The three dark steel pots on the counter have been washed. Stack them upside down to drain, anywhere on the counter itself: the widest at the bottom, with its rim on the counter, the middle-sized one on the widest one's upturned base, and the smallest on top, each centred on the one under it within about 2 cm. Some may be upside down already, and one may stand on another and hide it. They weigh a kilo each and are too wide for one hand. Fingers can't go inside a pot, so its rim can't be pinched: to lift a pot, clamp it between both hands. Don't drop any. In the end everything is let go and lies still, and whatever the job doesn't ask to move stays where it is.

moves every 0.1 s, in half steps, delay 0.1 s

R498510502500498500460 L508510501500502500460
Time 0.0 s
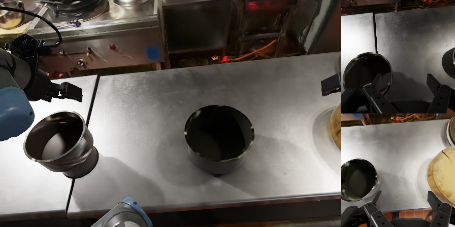C552 R595605342502588547600500496088 L416605352505589545600500491087

R495518503500496500460 L514518502500502500460
R493526505502492500460 L521526505500504500460
R491526505502492500460 L520526505502504500460
R491528505502492500460 L521528505502504500460
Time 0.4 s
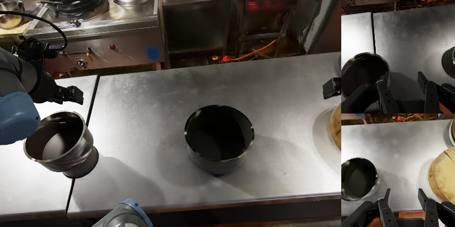C552 R594608342501588547600500499050 L418608353505589545599499489052

R491526507500494500460 L520528503502504500460
R493526507502494500471 L522526503500504500468
R493526507502494500485 L520526503500504500482
R493528505502492500500 L520526503500504500494
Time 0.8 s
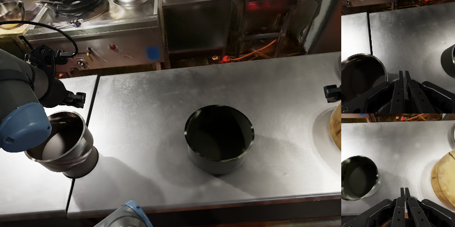C552 R593613343499588548600500503002 L422613353507589546599500487004

R491526505500490500500 L520526505502506500500
R491528505502490500500 L522526503502508500500
R491528507502490500500 L521526505502508498500
R493528505502490500500 L522526503502508498500
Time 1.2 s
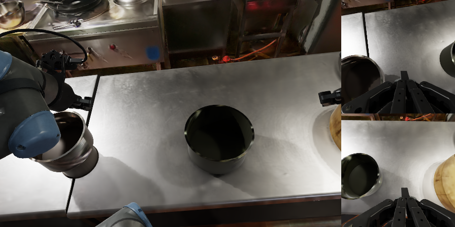C552 R592617344496587549600500508001 L426618354508588546599500483000

R493526505500490500500 L520526505502508500500
R493528505502490500500 L522526503502508500500
R491526507502492500500 L520524503500508500500
R491526507502490500500 L520526503500508498500
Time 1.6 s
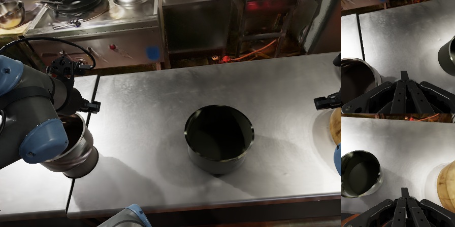C552 R590622345493587550599500514001 L429622355511588546598499478000

R491526505502490500500 L521526505502510500500
R493528505502488500500 L521528505502512500500
R493528505502490500500 L521526505502512500500
R491528507502488500500 L520526503502512498500
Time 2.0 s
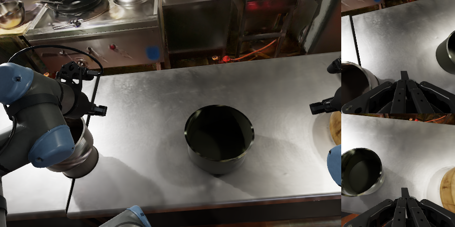C552 R589627346489586550598500521001 L433627355514588546596499472000

R491528507502488502500 L522526503502512498500
R491528505502488502500 L522526503502512498500
R493524505500492500500 L520524505502510500500
R491524505500490500500 L518524505502510498500
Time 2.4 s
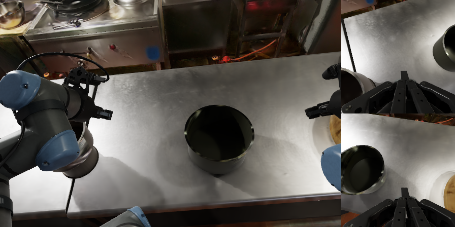C552 R587631347485585550596501527001 L437632356518587546594499465000

R493524507502490500500 L520524505502512498500
R493528505502488502500 L520526503502514498500
R491528505502490500500 L522528503502514500500
R491528505502488500500 L522528503502514500500
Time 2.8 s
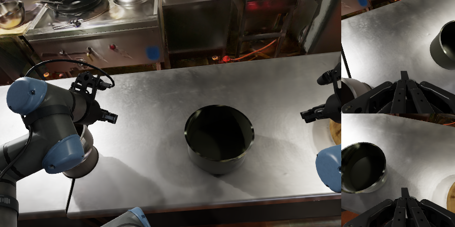C552 R586636348482585550594501533001 L440636357522586546591499458000

R491528505502488500500 L521528505502514498500
R493522505502490502500 L516522504500512498500
R493522505500492502500 L516520504500512498500
R493524505502492502500 L518522503500512498500
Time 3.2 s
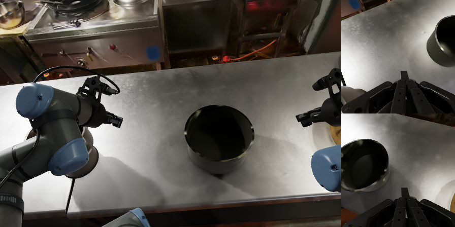C552 R585640349478584550592501540001 L443640357526585545587499451000

R493528505502490500500 L522526503502514498500
R491528505502490500500 L522528503502516498500
R491526505500490500500 L521526505502516498500
R491528505502488502500 L522526503502516498500
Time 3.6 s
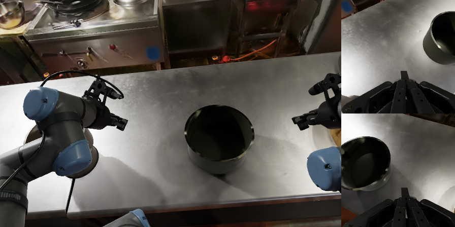C552 R583644350475583549589501545001 L447645358531585543583498444000

R495520503502492502500 L516518502502510500500
R495520503502492500500 L514520502502510500500
R493520503500492500500 L516522504502510498500
R491528505500490500500 L522528503500514498500
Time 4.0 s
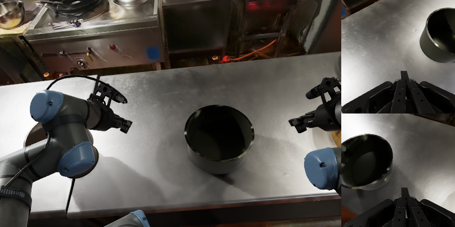C552 R582648351471583548587501550001 L450648358535584542578499438000

R491528505502490502500 L522526503500516498500
R491528505502490502500 L522526503500516498500
R491526505502490502500 L520528503503516496500
R495518503500494500500 L516518502502508498500
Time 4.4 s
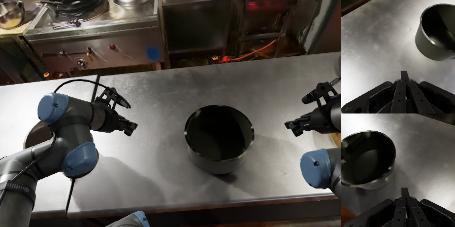C552 R581653352467582547583501555001 L454653359540583539572498431000

R495518503500494500500 L514518502502508498500
R495520503502492500500 L516518502500510500500
R491528505502490502500 L520528503500514498500
R491528505502490502500 L522526503500514498500
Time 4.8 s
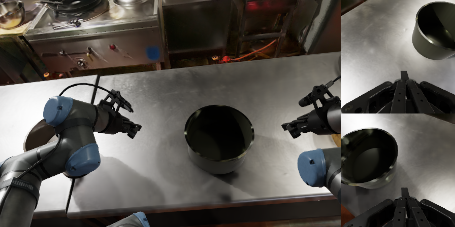C552 R580656353465582546581501559001 L456657359543583537568498426000

R491528505500490502500 L521526505502512498500
R493526505502488502500 L522526503502514498500
R493524505502490502500 L520526503502512498500
R493524505502490502500 L520524503500512498500
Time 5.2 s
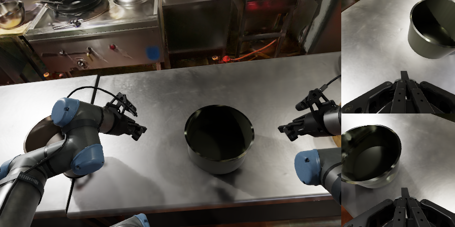C552 R578661354461581544577502564001 L460661360547582534561498421000

R491526505500492500500 L520526503500510498500
R491528505500490500500 L522526503500512498500
R491528505500490500500 L520526503503512496500
R491526505502490502500 L522526503502512498500
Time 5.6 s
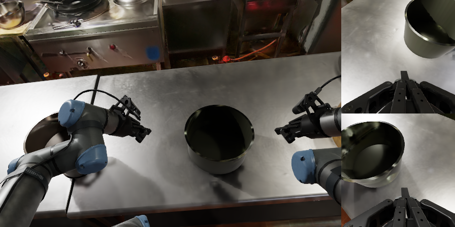C552 R577666355458580542573502568001 L464666361550581531556497417000

R493526505502490502500 L522528503502510498500
R493526505502490502500 L522526503500510498500
R493526503500490502500 L520526503500510498500
R491526505500492502500 L520526503500510498500
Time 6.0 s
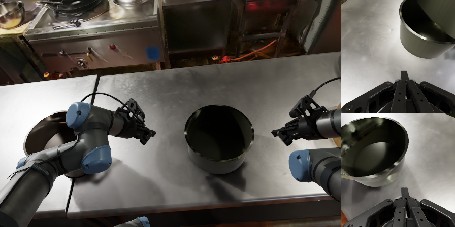C552 R575670356455580540568502573001 L467670361553580528550497413000

R491526505500492502500 L522526503500508498500
R491528505502490502500 L522526501500508498500
R491526505502490502500 L522526503500508498500
R493528505502490502500 L520528503500508498500
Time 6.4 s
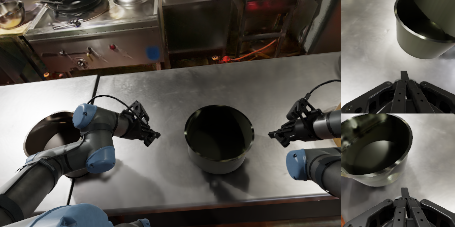C552 R574675357451579538564503577001 L471675362555579526545497411000

R493526505500490500500 L520528503500508498500
R493526505502490500500 L520526501500508498500
R491522505502492500500 L520524503502508498500
R491524505502492502500 L520524503500506498500
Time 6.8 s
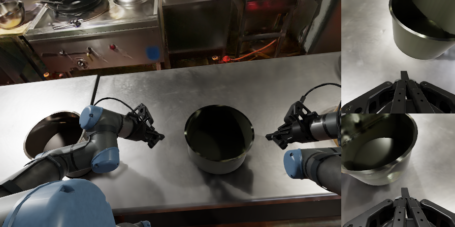C552 R573679357449578535560502580001 L474680363557579523541497409000

R491526505500492502500 L520526503500506498500
R491528505500490502500 L522528501
R493526507500492502500 L522526503500504498500
R493526507502490502500 L522526503500504498500
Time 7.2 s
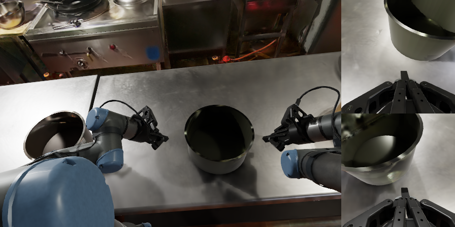C552 R571684358446578533555503583001 L478684363559578521538497408000

R493526507502492502500 L522526503500506498500
R491524507502490502500 L522526503
R493524505500492502500 L520526503500504498500
R493522507500492500500 L518522503
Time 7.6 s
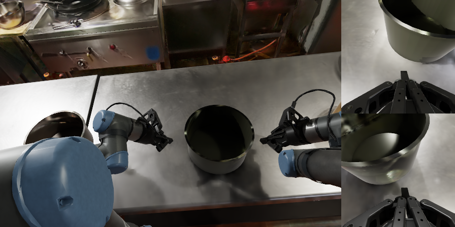C552 R570689359443577530550503586001 L482689364560577520535496406000

R493522505 L516522500500504498500
R493518505502496500500 L516518500
R495516503502496502500 L514518502
R496516501500494502500 L512514504
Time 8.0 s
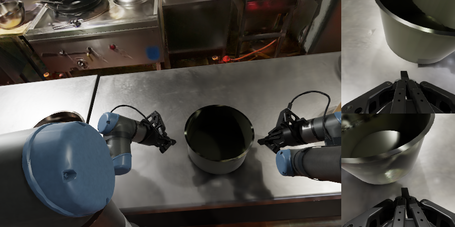C552 R569692360442577529548503588001 L485693364561577519534496406000

R495514503 L510514501
R495512503500496500500 L510512501
R495512503 L510512501500502498500
R497510504 L508512501
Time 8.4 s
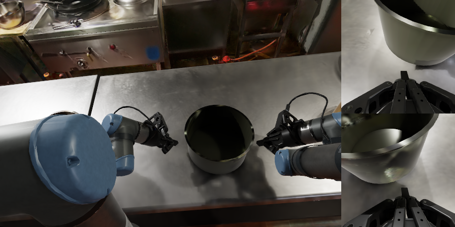C552 R568695360441576527545504589001 L486695364561577519533496406000

R497510504500498500500 L508510501
R498508502 L506508503
R498506502500496500500 L506506503
R498506502 L504506503
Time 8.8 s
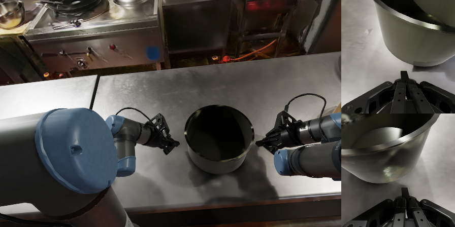C552 R568697361441576526544503590001 L488697364562576518533496406000

R498506502 L504506503
R498506502 L504506501
R498504502502498502500 L504504501
R498504502 L504504501
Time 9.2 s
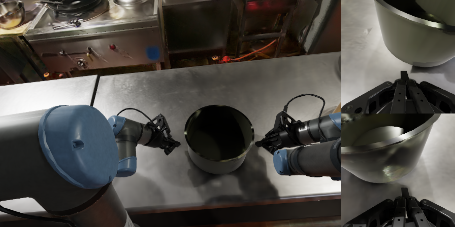C552 R568698361441576526543504590001 L488698364562576518533496406000

R498506502 L504506501
R497504504 L504506501
R498504502 L504504501
R498504502500498500500 L504504501
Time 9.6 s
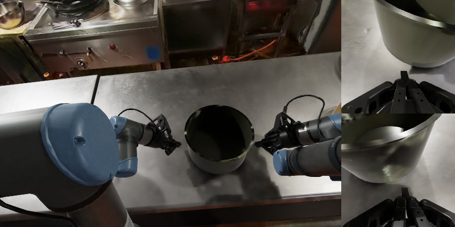C552 R567698361440576526543503590001 L489698364562576518533496406000

R498506502 L504504503
R498506502 L504506503
R498504502 L502504502
L502504500
